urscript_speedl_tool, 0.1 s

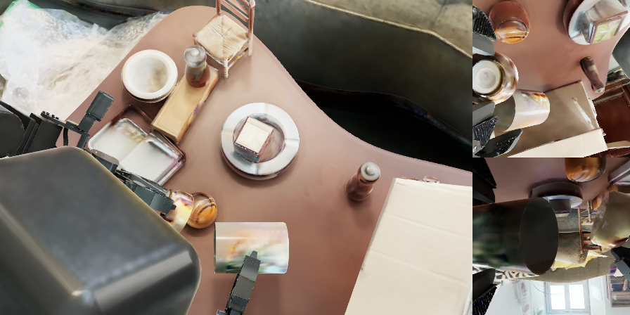R 29 1001 185, 32 5 95, 8 -100 2, 81. L -115 1001 274, 87 39 -31, 22 -86 -45, 58. Camera 1135, 0 94 34, 100 0 0

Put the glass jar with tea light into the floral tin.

speedl(in_tool([0.000, 0.000, 0.000, 0.00, 0.00, 0.00]), a=5) # right
rq_move(54) # right
speedl(in_tool([-0.076, 0.048, 0.000, -0.32, 0.49, -0.47]), a=5) # left
rq_move(128) # left
